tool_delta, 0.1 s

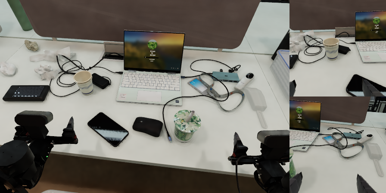R 306 465 260, -2 16 99, 100 0 2, 73. L -272 458 312, 5 14 99, 100 3 -5, 88. Camera 619, 0 75 67, 100 0 0

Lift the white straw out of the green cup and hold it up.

R513464517533497494485 L496507507523483489500
